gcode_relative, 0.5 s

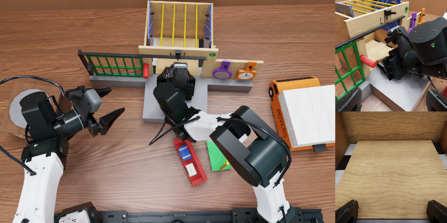R 451 -3 66, 93 -6 -36, -7 -100 -1, 68. L 304 169 203, 55 -80 -24, -82 -57 0, 60. Camera 32 31 893, 33 0 -94, -2 -100 0

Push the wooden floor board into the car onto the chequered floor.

T1 G91 G1 X-32.0 Y2.1 Z18.3 A0.1 B-0.1 C-0.1 S68.6
T2 G91 G1 X-1.7 Y-1.9 Z-0.8 A0.5 B0.0 C-0.2 S58.5
